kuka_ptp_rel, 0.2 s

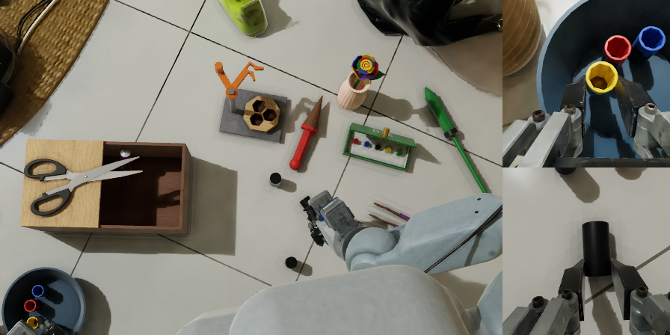R joints -27 50 -85 98 80 2 47, 235 -103 17, 38 18 -91, 44 -90 0, 23. L joints 119 -37 -15 -99 -81 -22 -32, 108 489 60, 44 36 -82, 64 -77 0, 24. Camera 115 53 1435, 16 -3 -99, -17 -99 0

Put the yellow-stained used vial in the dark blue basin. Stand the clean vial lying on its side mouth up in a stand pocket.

R: GRIP(0.0)
L: PTP_REL {A1 -1.71, A2 -1.07, A3 1.00, A4 1.80, A5 0.51, A6 0.33, A7 0.61}
L: GRIP(0.0)
